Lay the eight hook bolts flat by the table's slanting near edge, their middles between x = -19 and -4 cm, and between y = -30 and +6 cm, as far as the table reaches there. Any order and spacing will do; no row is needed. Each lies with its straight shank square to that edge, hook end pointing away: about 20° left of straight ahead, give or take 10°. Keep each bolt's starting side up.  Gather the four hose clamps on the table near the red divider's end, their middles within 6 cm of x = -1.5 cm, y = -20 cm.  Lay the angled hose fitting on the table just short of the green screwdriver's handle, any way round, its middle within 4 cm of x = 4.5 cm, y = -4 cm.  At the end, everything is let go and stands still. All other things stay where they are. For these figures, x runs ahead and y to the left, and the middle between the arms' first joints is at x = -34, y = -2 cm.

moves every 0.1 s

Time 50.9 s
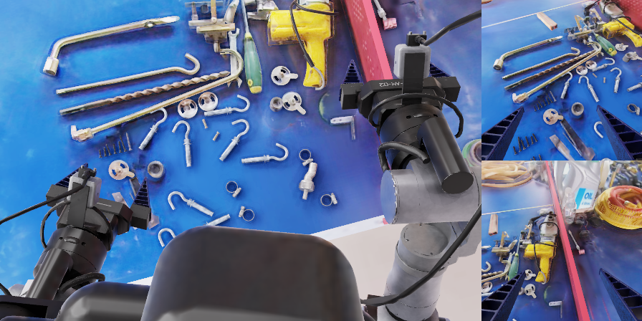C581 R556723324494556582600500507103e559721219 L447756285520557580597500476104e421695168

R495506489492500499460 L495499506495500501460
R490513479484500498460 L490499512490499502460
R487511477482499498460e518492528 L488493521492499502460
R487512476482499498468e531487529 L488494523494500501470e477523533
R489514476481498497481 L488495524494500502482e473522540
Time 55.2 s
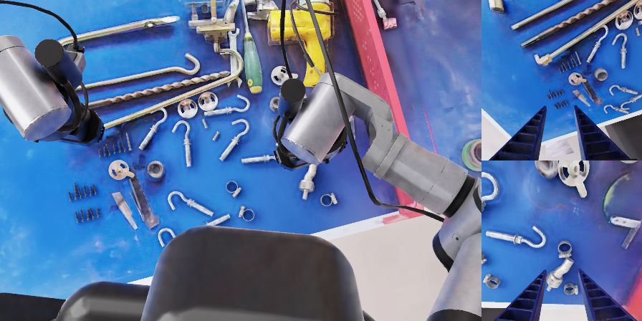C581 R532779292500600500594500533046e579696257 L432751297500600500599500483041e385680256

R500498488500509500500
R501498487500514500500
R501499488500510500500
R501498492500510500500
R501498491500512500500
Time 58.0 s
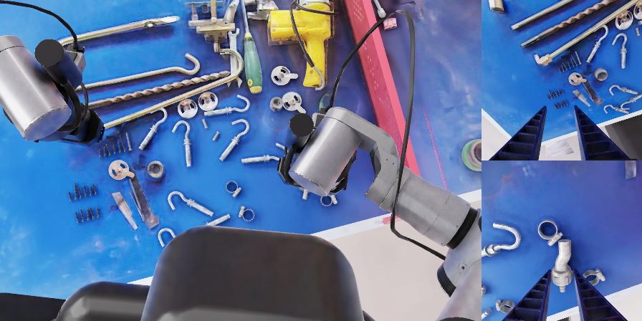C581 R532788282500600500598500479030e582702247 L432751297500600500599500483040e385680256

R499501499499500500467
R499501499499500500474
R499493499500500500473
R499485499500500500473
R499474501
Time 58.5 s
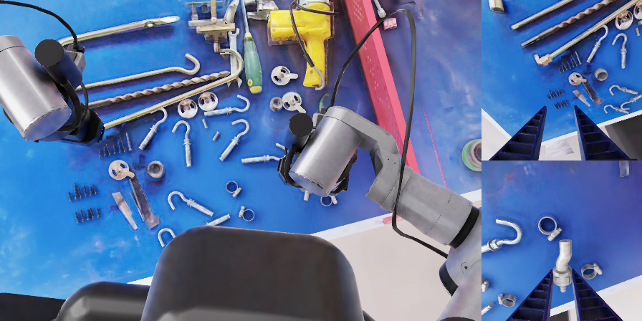C581 R532784281501600499598499478027e583701248 L432751297500600500599500483040e385680256

R499466502
R498478502
R497493502
hold
hold
R491499509500494500490
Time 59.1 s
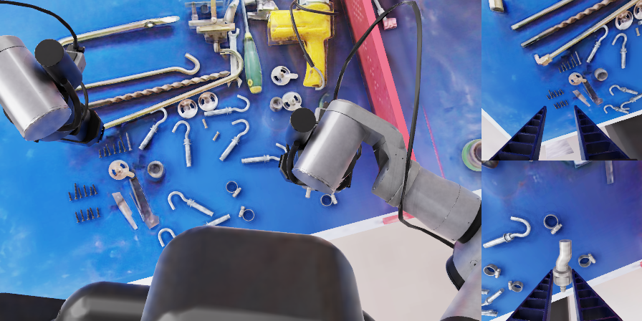C581 R532777282500600500598500480027e583699250 L432751297500600500599500483040e385680256

R482499519500489500490
R477499524500487500490
R478500524500487500490
R477500525500487500490
R478500525500488500490
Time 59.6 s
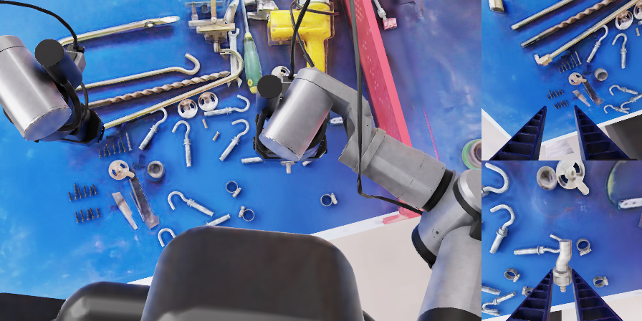C581 R521777294500600500600500504027e571697260 L432751297500600500599500483040e385680256

R478501525500488500490
R478504524500488500490
R487503514500493500490
R491507511500494500490
R490511512499492500490
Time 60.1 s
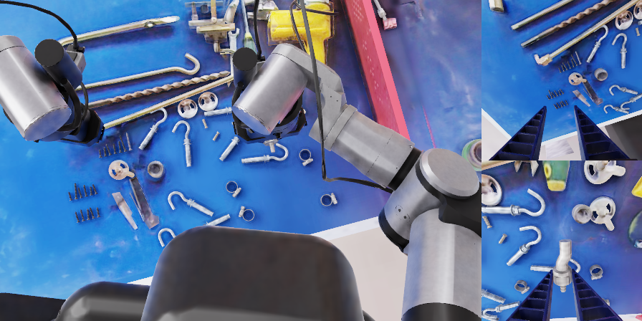C581 R513779303499600500598501521027e560695266 L432751297500600500599500483040e385680256

R487511512500493500490
R494506508500496499490
R499508503
R500510502500498500490
R499511501
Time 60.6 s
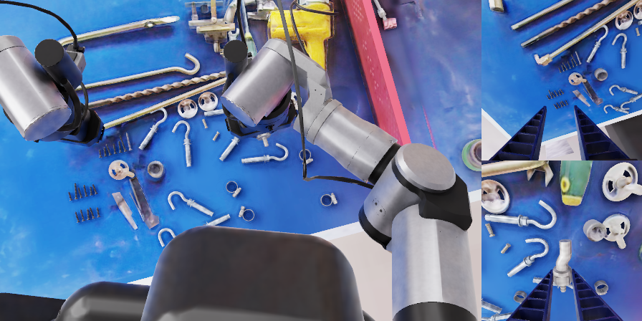C581 R510784306500600500596500527027e553694267 L432751297500600500599500483040e385680256

R499509500500498500490
R500507500e497496503
R500507500e498496503
R502506502501499499490
R500506501
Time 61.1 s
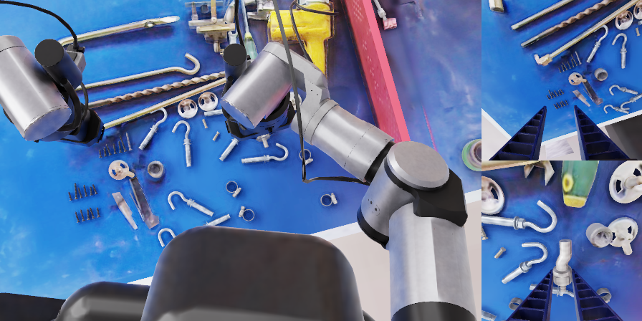C581 R510787306500600500596500529027e552694268 L432751297500600500599500483040e385680256

R499505501500498500490
R500503500
hold
hold
hold
R499501500500500500514
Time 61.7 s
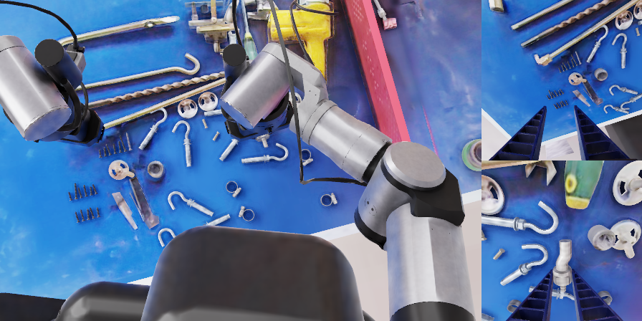C581 R510788307500600500595500530027e551694268 L432751297500600500599500483040e385680256

R500501500500500500511
R500500500500500500509
hold
R500487500
R500475500
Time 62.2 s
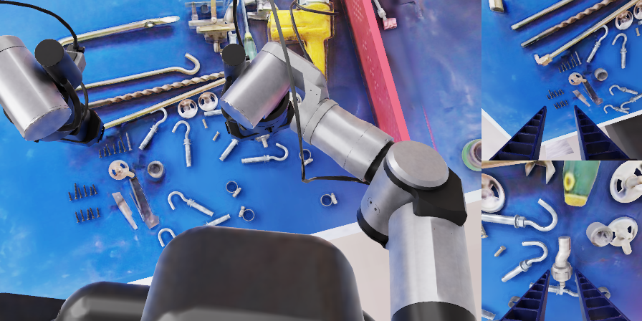C581 R511785306501600500595500530036e552693268 L432751297500600500599500483040e385680256

R493472495501494501489
R487475487502488501489
R482485478502485501494
R481493475502484501500
R481500472501484501500
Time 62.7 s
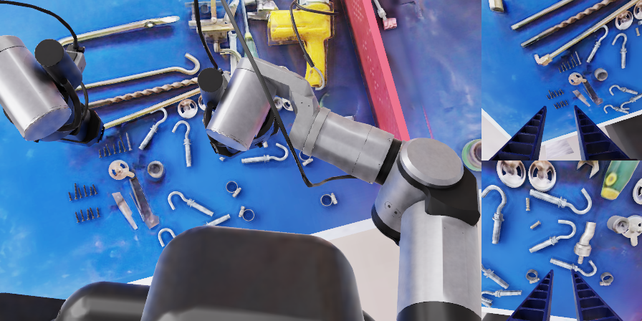C581 R503777298499600503587500550026e556692269 L432751297500600500599500483040e385680256

R481502472501484501500
R480502471501484501500
R480502471502484502500
R481503471502484502500
R480503471501484502500
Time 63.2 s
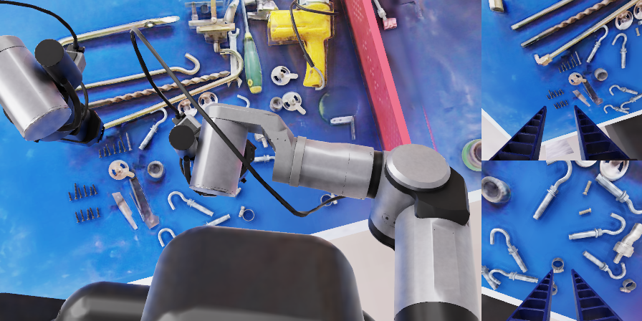C581 R493778284495600505570500572026e554695267 L432751297500600500599500483040e385680256

R487502482500491501500
R489502485500492501500
R489502484501490501500
R487502481501490501500
R493501489500495501500e495497503
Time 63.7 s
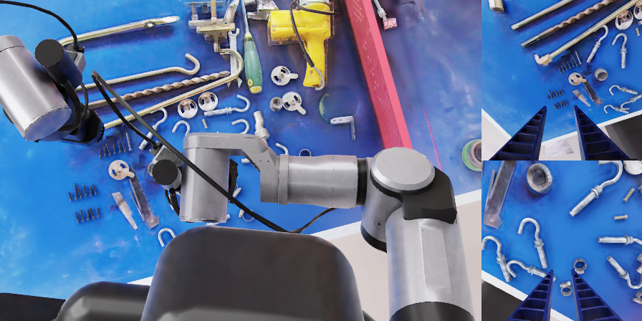C581 R487779276493600505558500582026e551696266 L432751297500600500599500483040e385680256

R494501491500495501500e496496503
R494500494501495500500
R493500492501495500500
R494500493501496501500
R496501494500496501500
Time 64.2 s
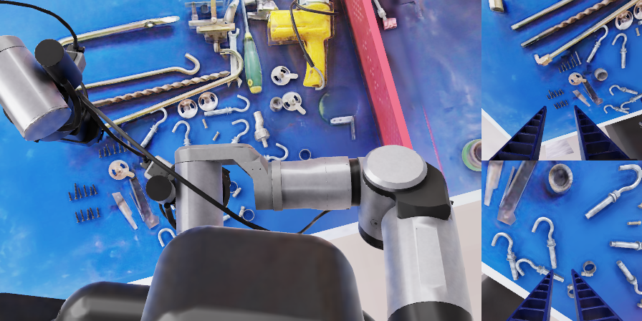C581 R484779273491599505552500586026e549695267 L432751297500600500599500483040e385680256

R496501494500496500500
R496501494500497500500
R497500495500497500500
R497500496
R498500497
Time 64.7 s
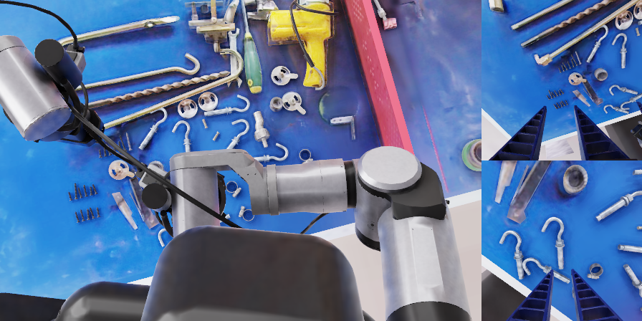C581 R482779270491599505548500588026e548696266 L432751297500600500599500483040e385680256

Re499496503
Re500496503
hold
hold
hold
R498510500
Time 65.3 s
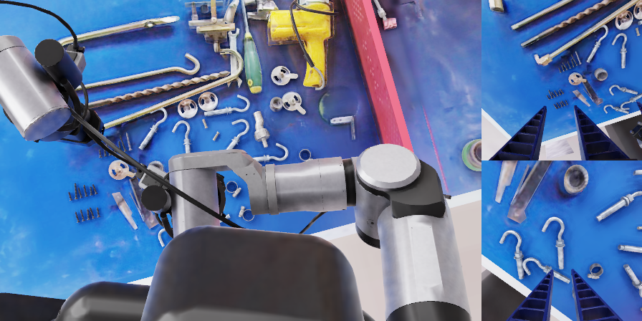C581 R482780270491599505548500588026e547695267 L432751297500600500599500483040e385680256

R496520499500499500500
R498522499
R499519500
R499514501
R500510500
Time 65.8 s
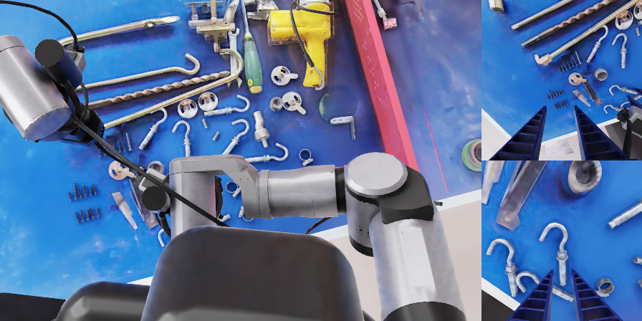C581 R481788270491599505547500588026e545698265 L432751297500600500599500483040e385680256

R500505500500499500473
R500502500500499500473
R499500500500500500486
R500500500500500500491
R500493500500500500491
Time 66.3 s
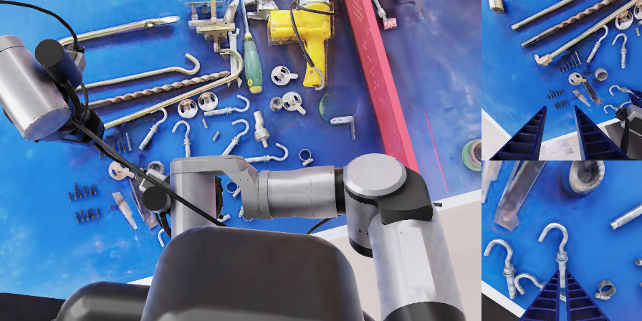C581 R481789270491599504547500589009e545698265 L432751297500600500599500483040e385680256

R500485500500500500491
R498473501
R498466501
R498478502
R499493501
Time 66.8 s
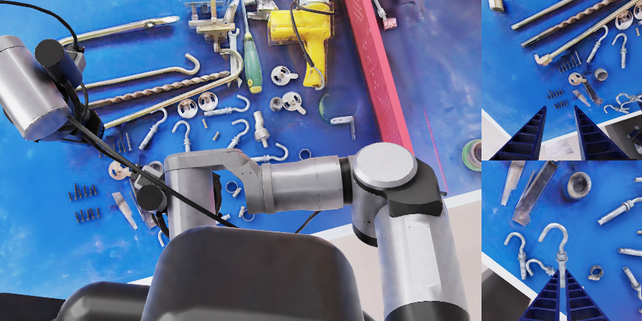C581 R481778270491599505546500589009e547694267 L432751297500600500599500483040e385680256

hold
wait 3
R511499498500508500491
R523498496500515500491
R529498495500516500491
R528498493500516501491
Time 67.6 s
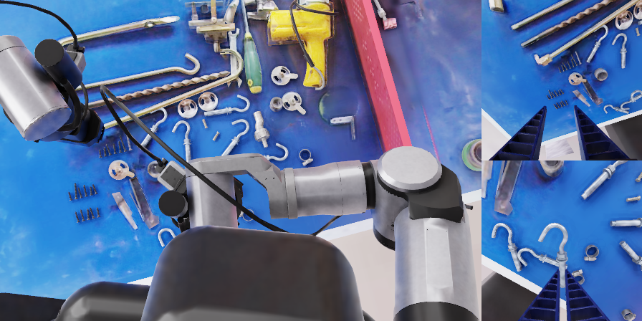C581 R490778268492599507564500577009e555696266 L432751297500600500599500483040e385680256

R528498493500516501491
R529498493500516500491
R529499494500517500491
R528500493500517500491
R528503493500517500491
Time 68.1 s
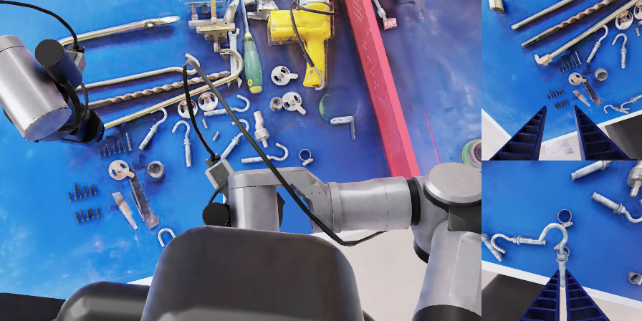C581 R506777265495599509585500553009e570698260 L432751297500600500599500483040e385680256

R527506494500516501491
R517504496500509501491
R510508497500508501491
R509512498500511501491
R512514497499511499491
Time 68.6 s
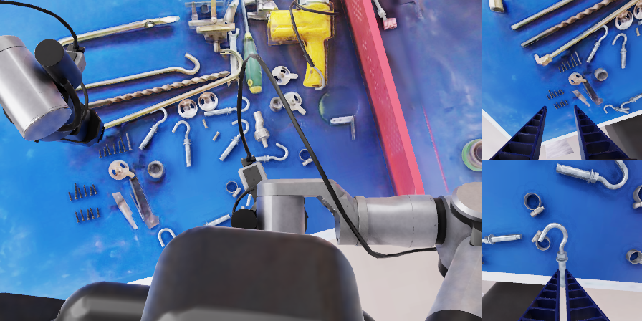C581 R514782262496599510594500535009e578699254 L432751297500600500599500483040e385680256

R507507499500506500491
R502507501500503500491
R500509501500502500491
R499510501500503500491
R500508499
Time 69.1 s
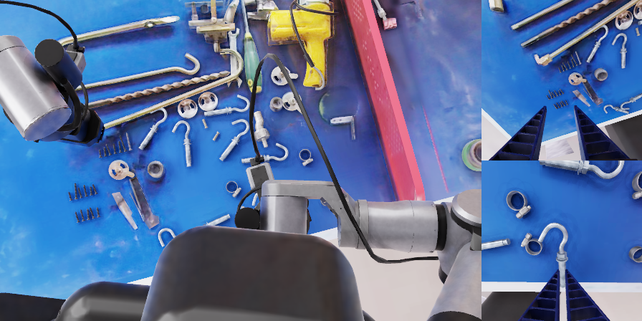C581 R515786263497599510596500529009e578701252 L432751297500600500599500483040e385680256

R500507499
R500507500500501500491
R500507500500502500491e500506493
R500507499e500506493
R500504500
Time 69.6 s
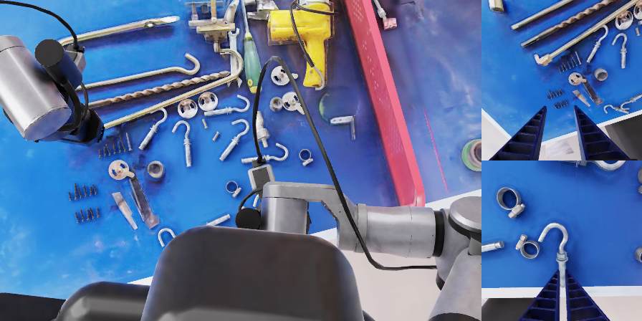C581 R516789262498600510596500527009e578703250 L432751297500600500599500483040e385680256

hold
hold
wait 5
R500500500500501500514
R500500500500501500511
R500500500500500500508
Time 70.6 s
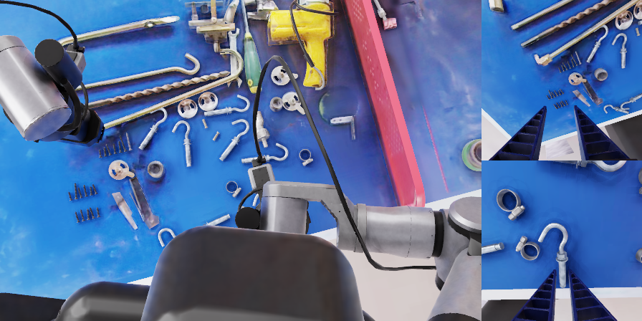C581 R515789263497599510596500526019e578703250 L432751297500600500599500483040e385680256

R500499500
R499487500500497500500
R498474501499495500500
R490473509498488500520
R483477516498483499520
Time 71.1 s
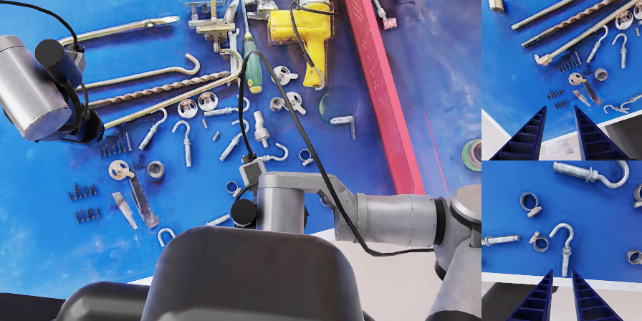C581 R513781264496600507592501539032e576700255 L432751297500600500599500483040e385680256

R477486522498482498512
R476494524498482498500
R478499523499484498500
R481500519499487498500
R485501515498489498500
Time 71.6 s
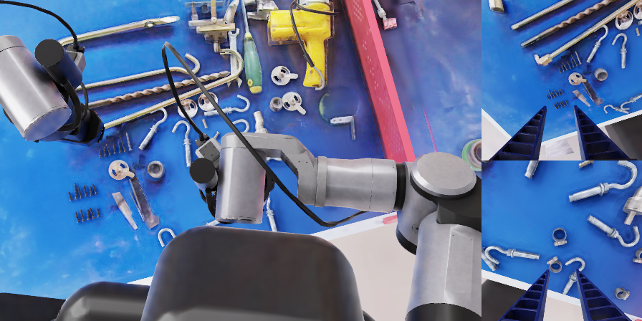C581 R502778274498600502576500565038e563696265 L432751297500600500599500483040e385680256

R493501509499494499500
R494501507500496499500
R493501506499495499500
R493501506499495499500
R495501506500496499500
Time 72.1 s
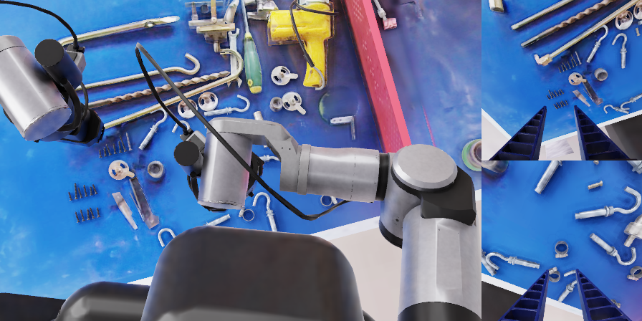C581 R498779279499600501570500571038e557694267 L432751297500600500599500483040e385680256

R495500504500496500500
R496500503499496499500
R497501503499497499500
R497501503499497499500
R497501503500497499500
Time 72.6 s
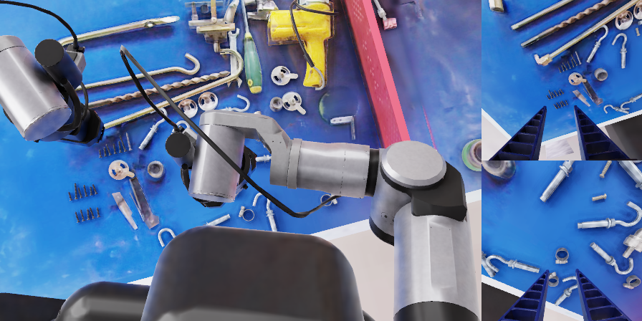C581 R496779281500600500566500576038e553694268 L432751297500600500599500483040e385680256

R498500501
hold
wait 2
R501510500
R501520501
R501523499
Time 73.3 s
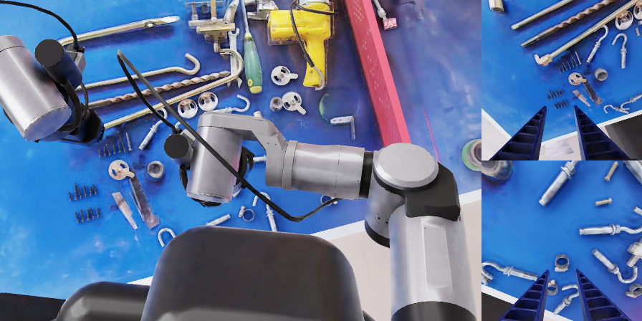C581 R495784281500600501565500576038e552695267 L432751297500600500599500483040e385680256

R501519499499501500500
R501513499
R501509499
R500505499500501500461
R500503499500501500461
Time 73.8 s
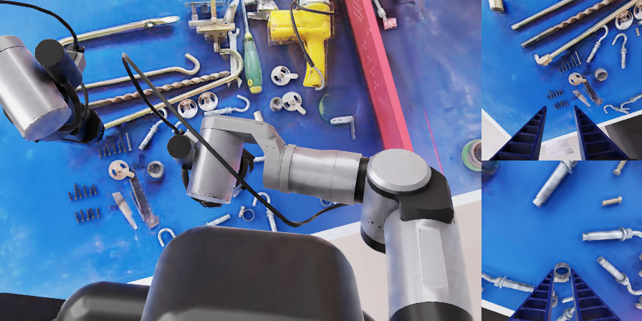C581 R495789281500600500565500576023e550697266 L432751297500600500599500483040e385680256

R501501499500500500475
R501501499500500500478
R501493499499500500478
R501485499499500500478
R499473501
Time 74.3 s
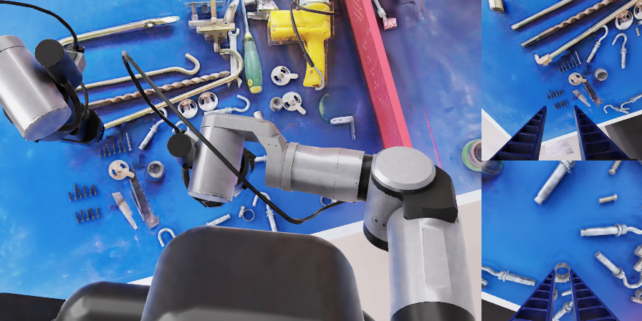C581 R496785281500600500565500576022e552695266 L432751297500600500599500483040e385680256

R499467500
R498478501
R498493500
hold
hold
R513499500
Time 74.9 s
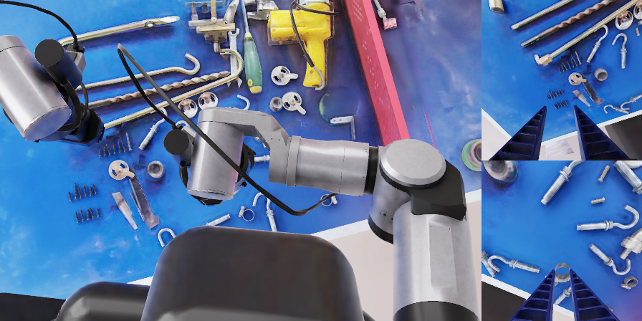C581 R496778281499600500565500576022e554693268 L432751297500600500599500483040e385680256

R525498501
R532498503
R531498502
R532498502
R532498501
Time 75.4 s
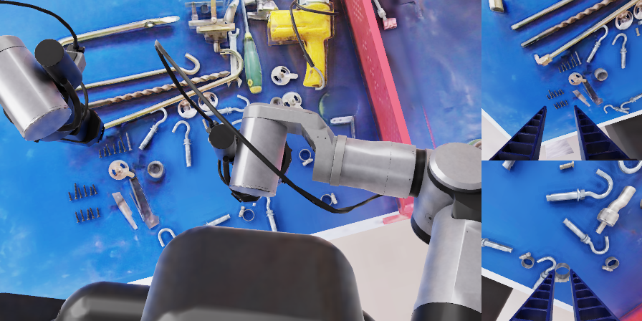C581 R513777282500600500565500576022e569690266 L432751297500600500599500483040e385680256

R531498502
R531498502
R531498502e527498488
R532499502e526498487
R532502502
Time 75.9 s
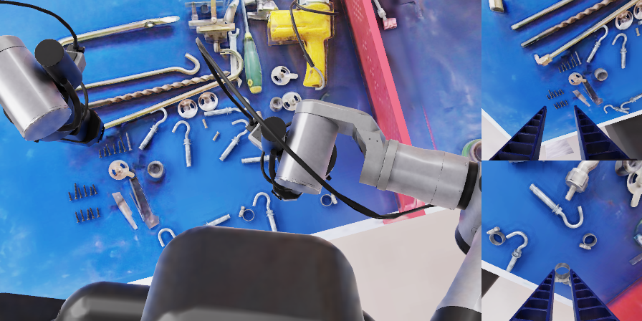C581 R530777283500600500565500576022e582688261 L432751297500600500599500483040e385680256

R531505502
R518504500
R513508500
R513513501
R517514501
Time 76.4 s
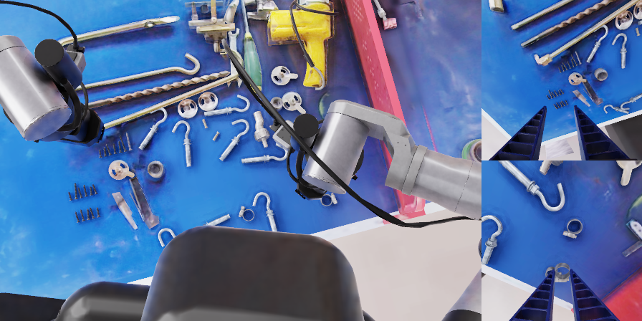C581 R539781284499600500565501576022e588687257 L432751297500600500599500483040e385680256

R510508500
R504509500
R502511500
R502512498
R502509499
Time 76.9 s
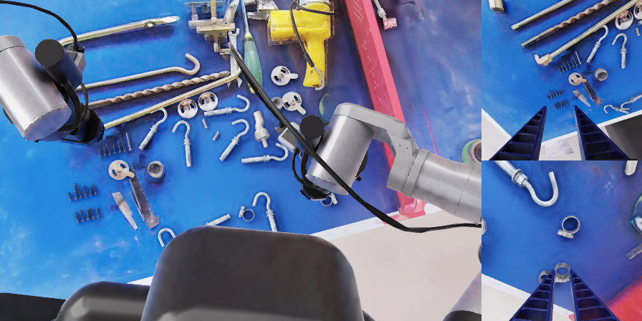C581 R541785284499600500566501576022e589688256 L432751297500600500599500483040e385680256

R501508499
R501507499
R501507499
R501507499
R501506499
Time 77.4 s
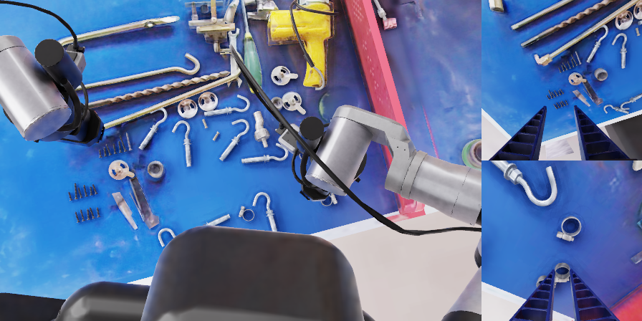C581 R541788284499600500566501576022e588690256 L432751297500600500599500483040e385680256

R501504499
hold
hold
hold
R500501499500500499514
R500500499500500499511
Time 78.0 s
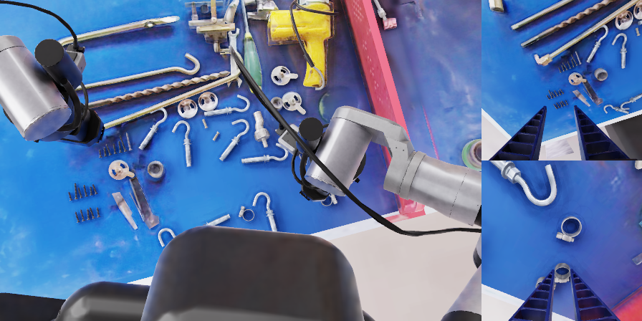C581 R541789284500600500565500576028e588690256 L432751297500600500599500483040e385680256

R500500499500500500509
R501499501
R500488500500502500500
R500478500500504500500
R500476497501510500514
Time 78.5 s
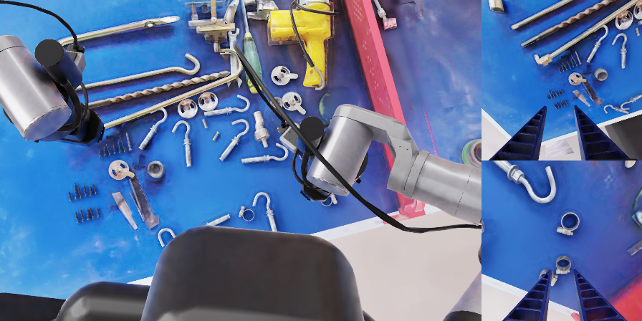C581 R541784283500600500570500572035e589688255 L432751297500600500599500483040e385680256

R501479493501515500514
R501487488500515501508
R501493488500513501500
R501496490499510500500
R501497493500510500500
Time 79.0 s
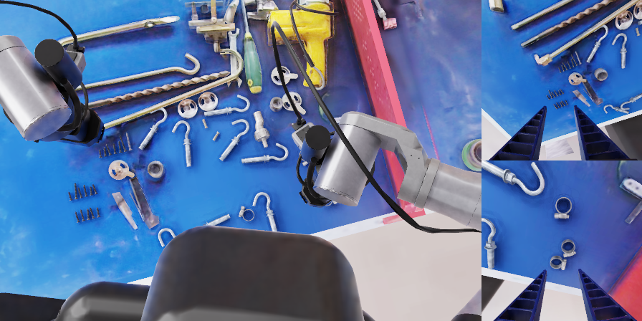C581 R542779278500600500585500553045e593687253 L432751297500600500599500483040e385680256

R501499494500510500500
R502500494500509500500
R501499496500507500500
R501499496500509500500
R501499496500512500500e502507491
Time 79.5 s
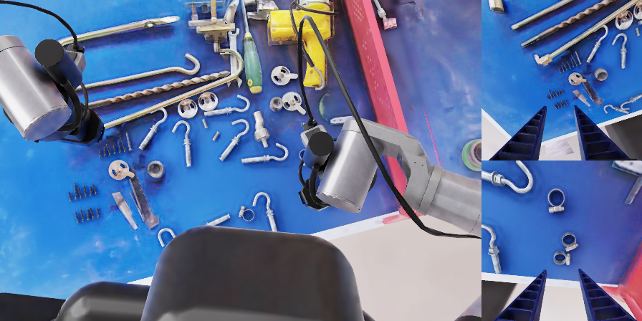C581 R542779276500600500593500538045e594688250 L432751297500600500599500483040e385680256

R502500496500510500500e502507491
R500500497500505500500
hold
hold
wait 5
R499510500
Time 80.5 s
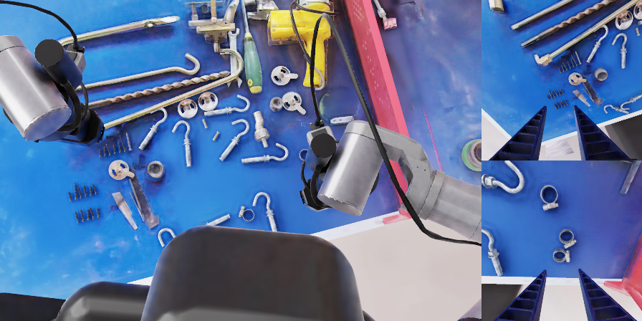C581 R542780275500600500595500531045e594690248 L432751297500600500599500483040e385680256

R499520501
R500522499
R501519499
R501514499
R502510498
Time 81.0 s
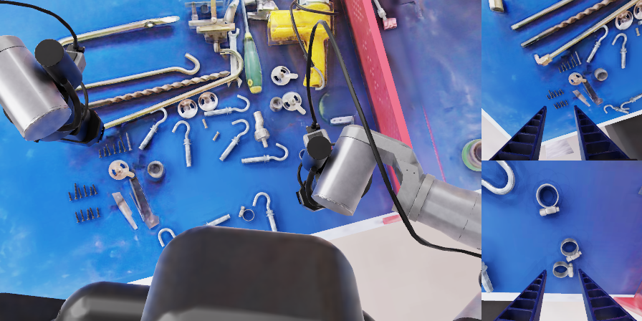C581 R542788275500600500595500531045e592694248 L432751297500600500599500483040e385680256

R501505499500500500460
R501502499500500500460
R501501499500500500467
R501501499500499500472
R501493499500500500472
